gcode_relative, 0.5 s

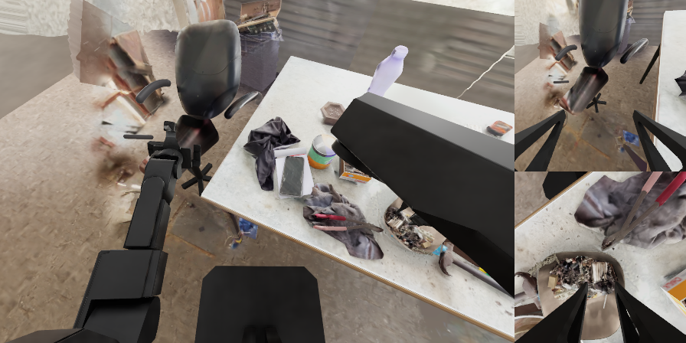R 388 -405 76, -12 19 -97, 82 57 1, 39. L 607 274 105, 85 10 -52, 2 -99 -15, 99. Base. Camera 218 25 615, 50 0 -86, 0 -100 1

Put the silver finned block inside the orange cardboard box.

T1 G91 G1 X-8.5 Y-3.2 Z-9.7 A-1.3 B1.1 C-0.9 S39.5
